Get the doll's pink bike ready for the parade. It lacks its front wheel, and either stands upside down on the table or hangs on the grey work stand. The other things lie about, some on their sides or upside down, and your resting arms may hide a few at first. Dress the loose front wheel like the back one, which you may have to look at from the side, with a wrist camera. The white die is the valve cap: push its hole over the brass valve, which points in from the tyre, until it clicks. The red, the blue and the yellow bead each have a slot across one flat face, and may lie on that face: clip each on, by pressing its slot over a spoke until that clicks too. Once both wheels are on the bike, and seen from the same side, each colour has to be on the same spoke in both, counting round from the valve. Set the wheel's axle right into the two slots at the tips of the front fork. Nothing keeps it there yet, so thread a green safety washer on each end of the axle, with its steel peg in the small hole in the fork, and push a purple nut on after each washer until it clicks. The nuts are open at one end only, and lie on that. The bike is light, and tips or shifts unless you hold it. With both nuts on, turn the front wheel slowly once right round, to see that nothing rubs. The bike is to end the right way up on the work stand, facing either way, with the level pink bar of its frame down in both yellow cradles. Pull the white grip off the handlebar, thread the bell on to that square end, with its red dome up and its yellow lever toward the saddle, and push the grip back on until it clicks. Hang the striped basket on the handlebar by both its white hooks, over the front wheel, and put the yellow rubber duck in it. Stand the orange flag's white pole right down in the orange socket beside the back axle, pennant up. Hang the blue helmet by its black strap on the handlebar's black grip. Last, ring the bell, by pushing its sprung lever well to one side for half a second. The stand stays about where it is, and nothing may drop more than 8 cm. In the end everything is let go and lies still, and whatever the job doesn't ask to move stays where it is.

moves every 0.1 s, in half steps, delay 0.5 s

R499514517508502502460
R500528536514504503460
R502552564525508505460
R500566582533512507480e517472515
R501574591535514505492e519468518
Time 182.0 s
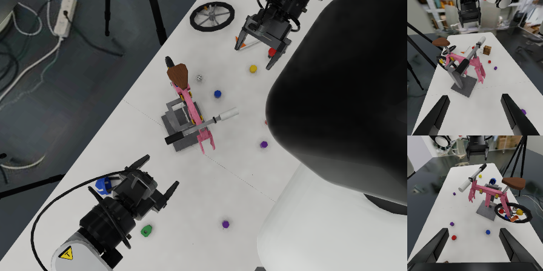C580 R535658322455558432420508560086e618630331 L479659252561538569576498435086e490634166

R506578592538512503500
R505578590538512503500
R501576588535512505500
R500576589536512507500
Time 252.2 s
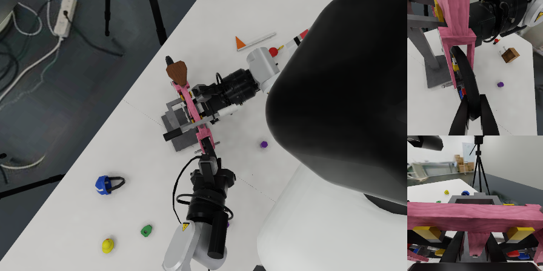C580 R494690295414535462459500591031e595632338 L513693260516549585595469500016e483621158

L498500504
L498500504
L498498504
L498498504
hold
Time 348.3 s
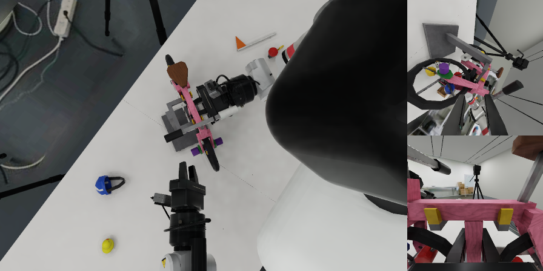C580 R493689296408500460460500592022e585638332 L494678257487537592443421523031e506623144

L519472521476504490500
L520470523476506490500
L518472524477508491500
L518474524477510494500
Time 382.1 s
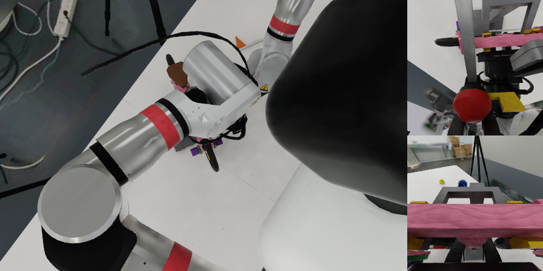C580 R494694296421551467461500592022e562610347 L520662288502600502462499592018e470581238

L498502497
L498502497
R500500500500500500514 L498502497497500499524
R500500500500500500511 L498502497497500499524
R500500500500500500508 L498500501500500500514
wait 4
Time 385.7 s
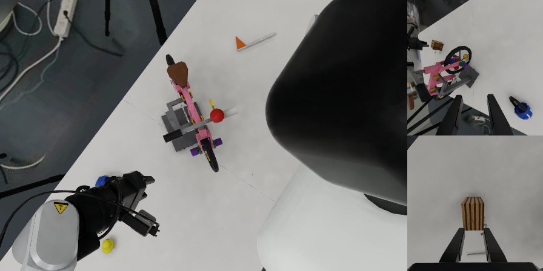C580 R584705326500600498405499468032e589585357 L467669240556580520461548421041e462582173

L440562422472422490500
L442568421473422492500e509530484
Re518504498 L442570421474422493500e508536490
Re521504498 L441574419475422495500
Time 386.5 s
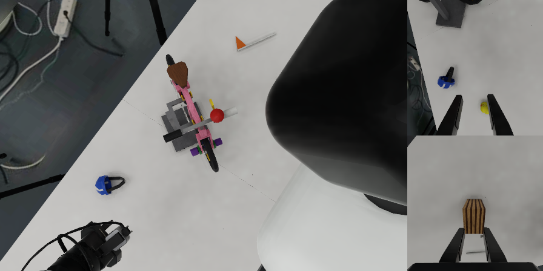C580 R584705324499600500406499465032e593588357 L439695207529586543573509433041e466590165

L477538465488468501500
Re516502499 L490520485496484501500
Re513502498 L501508494
L503502498
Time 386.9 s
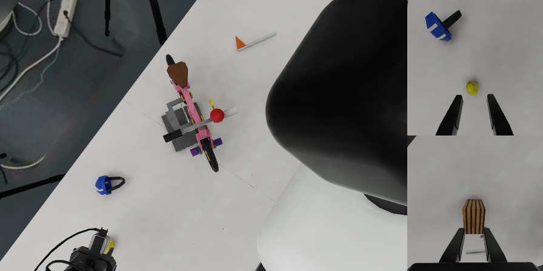C580 R585705324499600500406499466032e595588357 L428708194509592539596502474041e466597167

L503502498
L503502498
hold
hold
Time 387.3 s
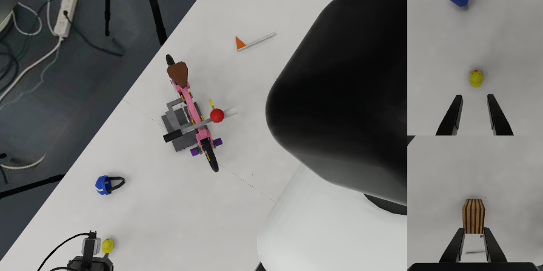C580 R585705324499600500406499465032e596588357 L423714188501594534600501493041e466602170

hold
hold
R501512502502502499532
R503524501502502499533
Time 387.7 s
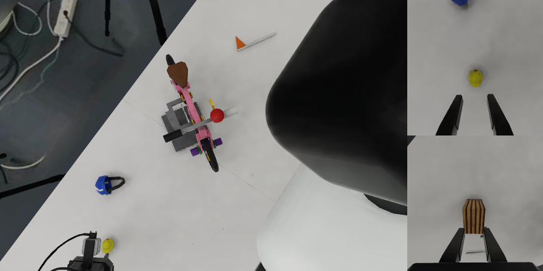C580 R585705324499600500406499466032e596588357 L424714188502594534600501493041e466602170

R500534500500502500519
R500536500
R499536498
R501536497
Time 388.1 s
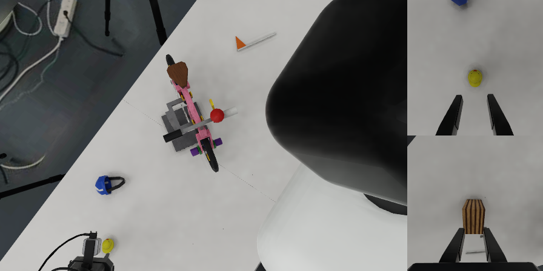C580 R585706324500600500406500467044e596590357 L424714188502594534600500494041e466602170

R499532498
R499526498
R499514498
R499506498
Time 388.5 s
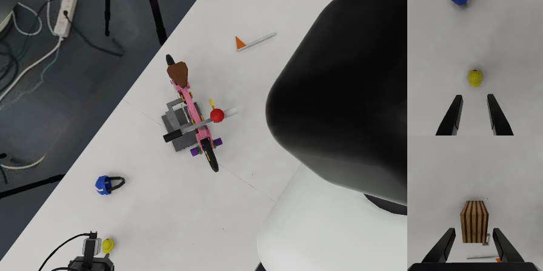C580 R585713324500600501405500468063e594595356 L424714188502594534600500494041e466602170

hold
hold
hold
R499500498500500500460
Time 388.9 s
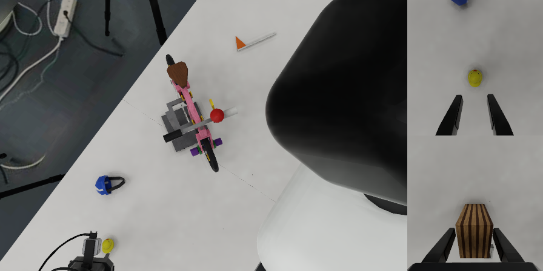C580 R585718324500600501405500467063e593599356 L424714188502594534600500494041e466602170

R499500498500500500460
R499500498500500500460
R499500498500500500460
R499500498500500500460
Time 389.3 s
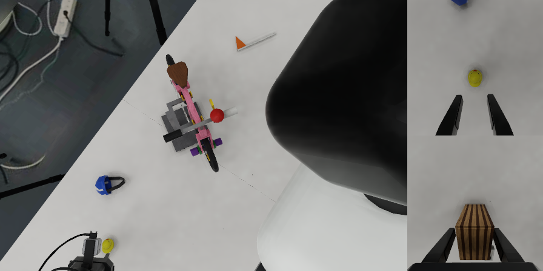C580 R585718324500600500405500467063e593600356 L424714188502594534600500494041e466602170

R499500498500500500460
hold
hold
hold
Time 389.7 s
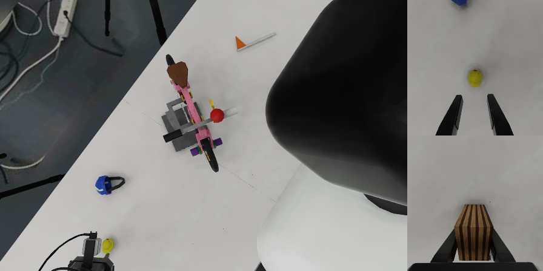C580 R585718324500600501405500467047e593600356 L424714188502594534600500494041e466602170

hold
R499478498
R499458498
R481442475486494500490
R463434448471488503490
R444436427460486508490
R440442417457486507490
R435442414456486510490
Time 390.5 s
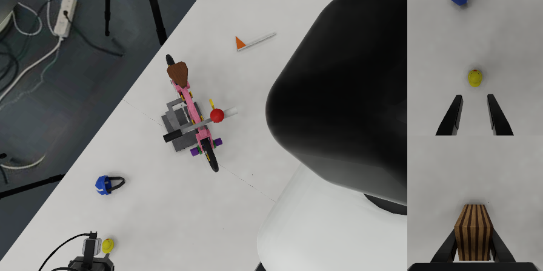C580 R585714323500600500405500467047e592596356 L424714188502594533600500494041e466602170

R435442414457486515490
R437440417457488519490
R438438414458490521490
R435438418461494524490
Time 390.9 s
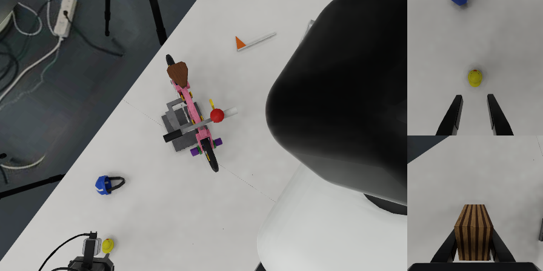C580 R575701308498596473409487460047e587587357 L424714188502594533600500494041e466602170

R434436419460498527490
R428432425463502532490
R424432430465504533490e508524502
R418430439465512538490e521536503
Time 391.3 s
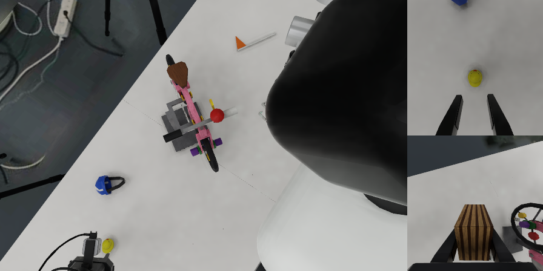C580 R563690292491584446415465460047e577583356 L424714188502594533600500494041e466602170

R414432447469518540490
R407432461473526542490
R402432469475532546490
R401446489482546548490
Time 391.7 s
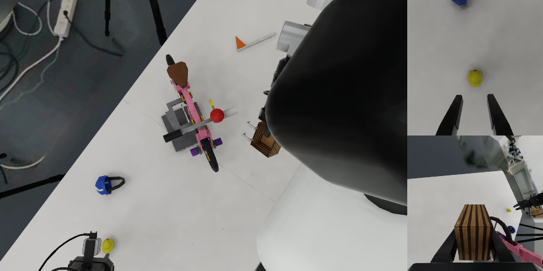C580 R549677276476562425426439473047e575586356 L424714188502594533600500494041e466602170

R403460500487558549490
R432494514497560538490
R456518520506560530490e485578460
R480530513507544517490
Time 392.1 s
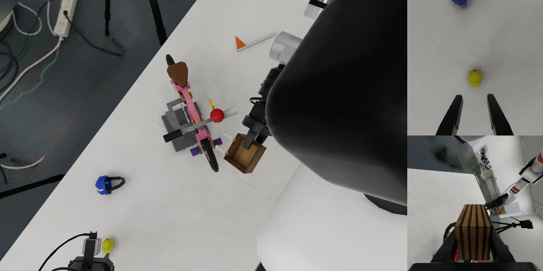C580 R527660265446530421452412500047e584600354 L424714188502594534600500494041e466602170

R492524506504526509490
R498512504502512503490
R502506499
Re491498501
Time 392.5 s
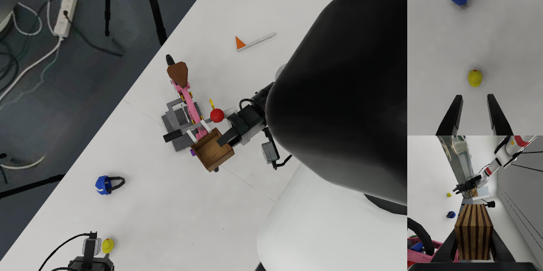C580 R512656267416507447484402514047e592618349 L424714188502594533600500494041e466602170

hold
hold
hold
hold
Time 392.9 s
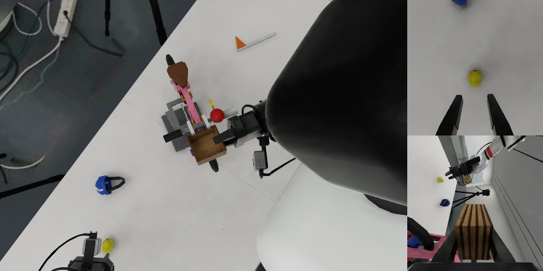C580 R510659268407502462493401513047e589625344 L424714188502594533600500494041e466602170

R502508506498500501490
R502516511496498501490
R502522506e467496501
R501524502e457500497
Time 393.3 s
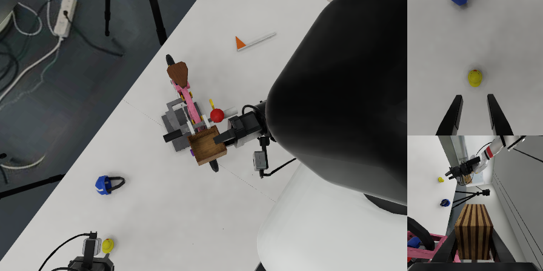C580 R511660268407502462492401513047e588625344 L424714188502594533600500494041e466602170

R501522497504498502490
R501520497505500504490
R501512497508500504490
R502510496509500503490e464496497
R502510499509500503490e457494497
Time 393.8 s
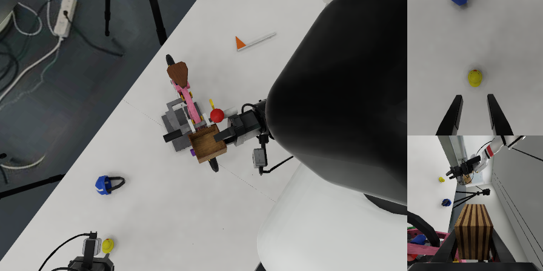C580 R511664269408501462493401515047e585625344 L424714188502594534600500494041e466602170

R501508497511498505490
R502506499507498503490
hold
hold
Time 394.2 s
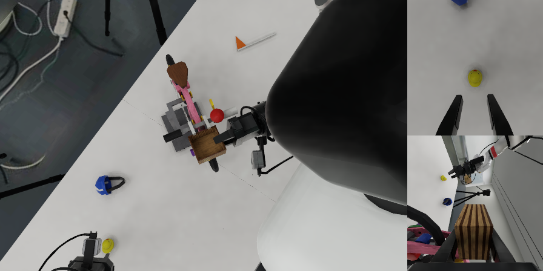C580 R511667269407501463495401510047e581626343 L424714188502594533600500494041e466602170

hold
R502502499500500500514 L501510509499504503500
R502502499499500498511 L502522518499508506500
R502500499499500498508 L506534523498506504500
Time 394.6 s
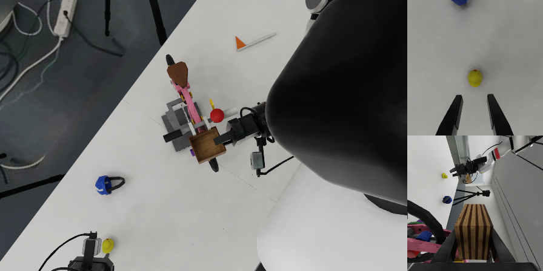C580 R511668269407500462497400506047e577626343 L424714188502594533600500494041e466602170

Re483494499 L506538520
Re478494500 L503536515
L501534512
L501530512
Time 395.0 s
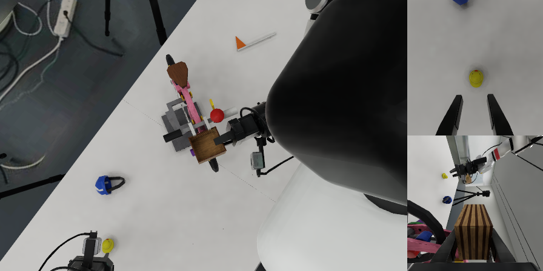C580 R511668269408500462497400505053e577625342 L423715189500594533600502492041e466603170

L503526512
L503514508
L502506503
hold
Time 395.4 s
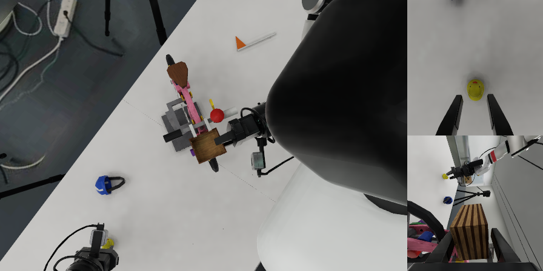C580 R511668269408501462497400506057e575625342 L424722192500595532599504491041e466609174

hold
hold
hold
L501500502500502500460
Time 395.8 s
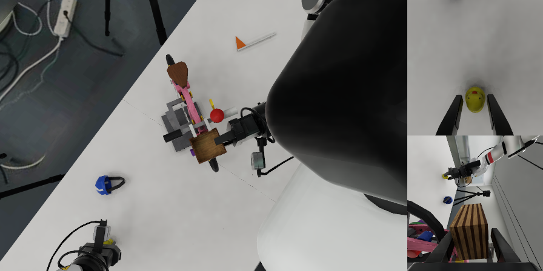C580 R511668269408501462497400506057e575625342 L424726193500595532599504491041e468614177

L501500502500502500460
L498500501500502500473
L500500500500500500478
L500500500500500500479
L500500500500500500479
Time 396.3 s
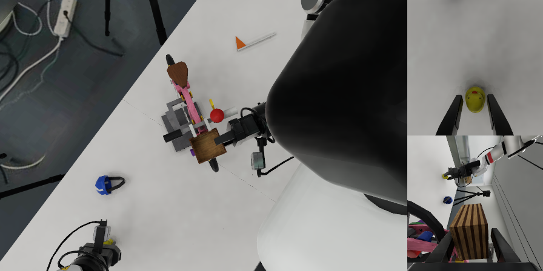C580 R511668269408501462497400506057e575625342 L424726193500595532599503490029e468614177

hold
hold
hold
hold
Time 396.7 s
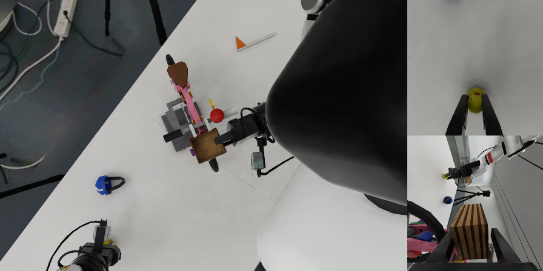C580 R511668269408501462497400506057e575625342 L424726194500595532599503490022e468614177

R517500508 L500480500
R537500516 L500460500
R562510531511496498500 L508432512504500495490
R574516539519492497500 L523418528506500487490
R579532550543486493500 L537410540508500480490
R580544555564478491500e518428541 L545408549510500476490
R572548568572474488500e511416538 L552408552509500474490
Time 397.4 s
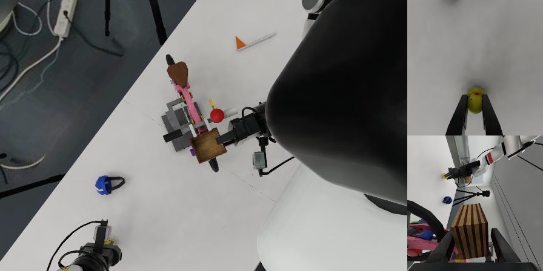C580 R513667270408500462497400506057e576624343 L425724194501595532599503490022e467611176

R566550574573474487500 L552410556506500477490
R558552586572472485500 L556414559503504476490
R552552593570470482500 L557418560502506477490e505466489
R542550599567470482500 L560422561498506479490e504470492
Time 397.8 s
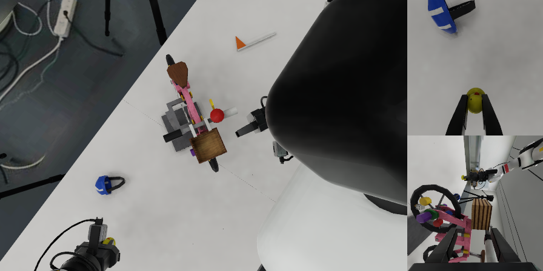C580 R528672278411513456495402482057e583615349 L432708200512592537599491491022e464596171

R540552603564470481500 L562424564498506482490
R532552606560468479500 L564426568494510487490
R529552611555470475500 L566430566492510491490
R520548612548470475500 L568434570491510497490
